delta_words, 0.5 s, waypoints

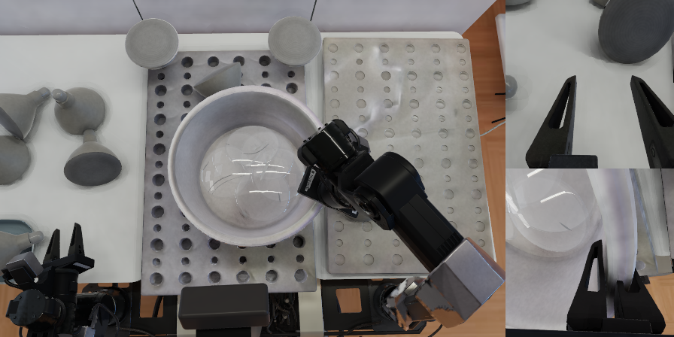R 121 696 93, -20 98 6, 90 20 -39, 10. L -370 784 27, -16 35 92, 92 -29 27, 47. Camera 868, 1 98 20, 100 -1 0

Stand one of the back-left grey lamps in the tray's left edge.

R right 71 up 21 away 31 tipaway 2 cw 22 tipleft 1 close 10 L left 30 up 37 away 59 tipnear 4 ccw 15 tipright 15 close 1
